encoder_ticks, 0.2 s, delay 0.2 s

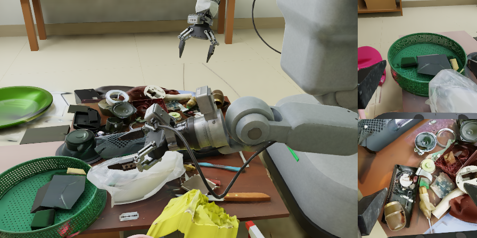R joints -138 26 88 126 33 -29 -50, 282 -307 190, 30 45 -84, 84 -55 1, 101. L joints 79 -78 -31 -115 -10 26 6, 532 202 177, 94 -17 -30, -17 -99 2, 101. Camera 465 834 613, -10 -86 -49, -99 12 0
478,2342,3049,3486,2422,1722,1482,101,2941,1157,1696,737,1930,2344,2119,101

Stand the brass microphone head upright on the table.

435,2377,2989,3408,2361,1933,1436,91,2941,1157,1696,737,1930,2344,2119,101
